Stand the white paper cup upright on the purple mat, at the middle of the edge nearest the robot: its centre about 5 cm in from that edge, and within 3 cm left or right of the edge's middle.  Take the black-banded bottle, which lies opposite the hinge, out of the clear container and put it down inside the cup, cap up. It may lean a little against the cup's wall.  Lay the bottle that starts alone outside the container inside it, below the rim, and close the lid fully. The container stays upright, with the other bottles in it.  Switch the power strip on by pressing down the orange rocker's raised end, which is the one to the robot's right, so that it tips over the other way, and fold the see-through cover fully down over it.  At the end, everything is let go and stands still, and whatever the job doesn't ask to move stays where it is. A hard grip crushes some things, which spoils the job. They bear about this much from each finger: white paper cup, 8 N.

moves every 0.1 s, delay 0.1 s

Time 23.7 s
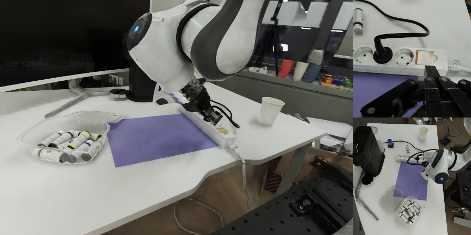C526 R540560381560566545554508416013e543411313

R541438534501501498540
R547452533500501498540
R547469528499501498540
R542484525499500499540
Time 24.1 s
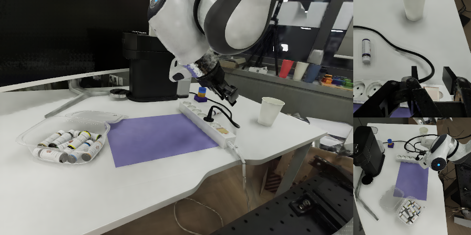C526 R553544393564563544552506415050e549407307

R528494519499499499539
R526497524500497499530
R526499530501497499520
R531500536501497499511
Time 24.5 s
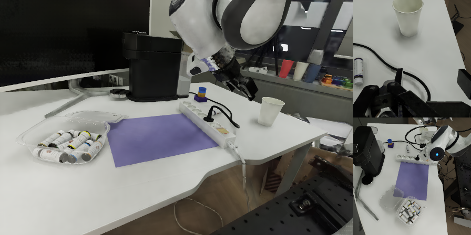C526 R563541397566562542550504414087e553406307

R526503532
R528506533500498499500
R528508535
R532509538500498498500
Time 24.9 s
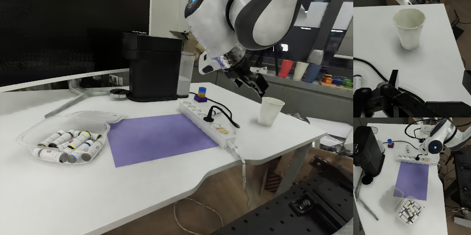C526 R572540404568561541550503413089e555407310

R526509534
R527512534
R528515536499497499500
R530516537499497498500
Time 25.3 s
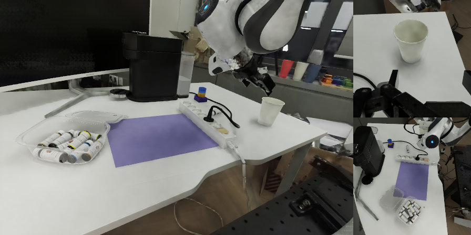C526 R581541412570559540549502413089e556410316

R526516534
R521521530
R515524526500497500500
R512524523
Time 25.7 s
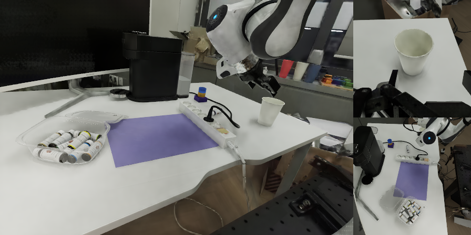C526 R589544418571558539549500413089e557413322

R510523520
R508521518501497500500
R507518517
R505516515502498501500
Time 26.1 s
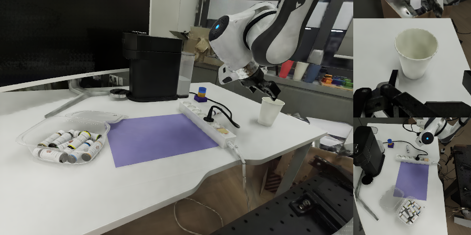C526 R592549421572558539549498413089e557417326

R505515515502498501500
R505514514502498501500
R505514514502498501500
R504513512503498501500
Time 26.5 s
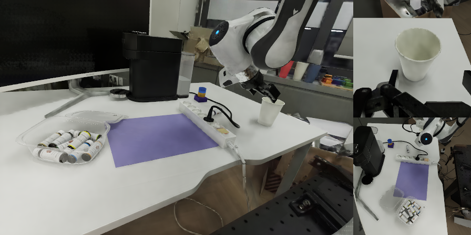C526 R594551423572557538549497413089e557419329

R502511511503498502500
R500509510502498502500
R500508509502497502500
R500507508502497502500
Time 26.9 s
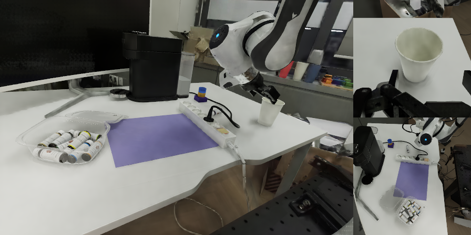C526 R594552423573557539548498413089e558420330

R500507508502497502500
R500506506
R500505504
R499502503
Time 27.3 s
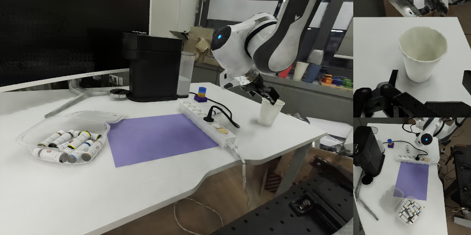C526 R595554425571558541550499414089e558421331

R499501502
hold
hold
hold
